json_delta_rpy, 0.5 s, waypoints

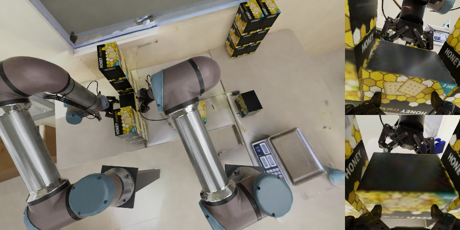R 468 270 165, -10 68 -73, 98 20 4, 88. L 444 371 164, 4 -82 -57, -96 -19 21, 88. Camera 83 1 1175, 29 4 -96, -1 -100 -4

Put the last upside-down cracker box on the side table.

{"right": {"position": {"x": -4.9, "y": 10.0, "z": 45.0}, "rotation": {"roll": 0.4, "pitch": 0.2, "yaw": 0.8}}, "left": {"position": {"x": 0.0, "y": -5.0, "z": 45.0}, "rotation": {"roll": -0.1, "pitch": -0.3, "yaw": 0.2}}}
